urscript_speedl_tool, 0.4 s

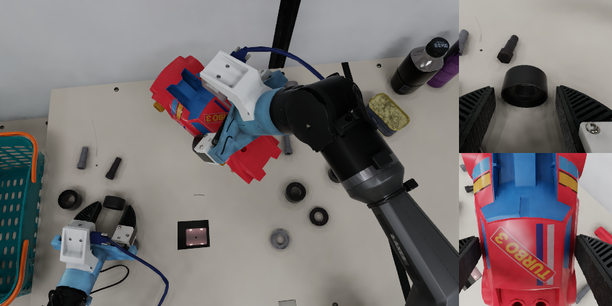R -19 495 239, -48 81 34, 59 1 81, 95. L -263 701 116, 12 46 88, 99 -1 -14, 59. Camera 723, -1 94 33, 100 1 0

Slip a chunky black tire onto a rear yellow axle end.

speedl(in_tool([0.000, 0.000, 0.000, 0.00, 0.00, 0.00]), a=5) # right
rq_move(112) # right
speedl(in_tool([0.001, 0.002, 0.001, 0.00, 0.00, 0.00]), a=5) # left
rq_move(176) # left
